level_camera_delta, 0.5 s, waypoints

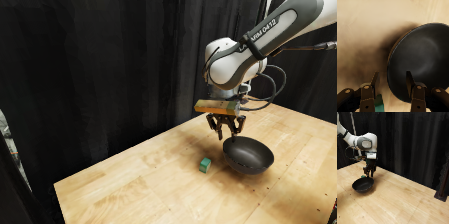R 229 399 530, 21 96 -18, 75 -28 -60, 47. Camera 481, 1 48 88, 100 -2 0

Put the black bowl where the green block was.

R501530501502500501499
